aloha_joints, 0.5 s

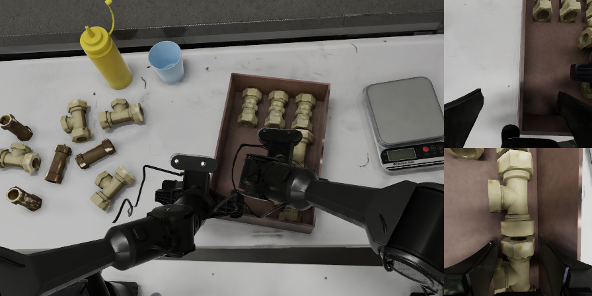R joints 59 113 -71 -26 61 82, 239 -49 33, 22 -28 -93, -15 -96 25, 55. L joints -57 79 -31 43 32 -84, 206 118 74, 49 -8 -87, -15 -99 0, 98. Camera 4 1 845, 35 11 -93, 4 -99 -11
[-0.989, 1.379, -0.550, 0.748, 0.559, -1.458, 0.99, 1.021, 1.977, -1.235, -0.445, 1.071, 1.428, 0.55]

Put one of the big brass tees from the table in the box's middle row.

[-0.847, 1.080, -0.559, 0.450, 0.733, -0.965, 0.99, 1.007, 1.826, -1.263, -0.422, 1.123, 1.363, 0.54]
